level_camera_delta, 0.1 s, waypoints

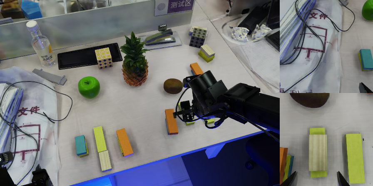R 171 643 388, -10 87 48, 98 0 22, 46. L -286 556 161, -22 57 79, 96 0 27, 87. Camera 720, 0 82 58, 100 0 0

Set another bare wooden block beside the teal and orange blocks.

R495524515501499501501 L500499500501499501501
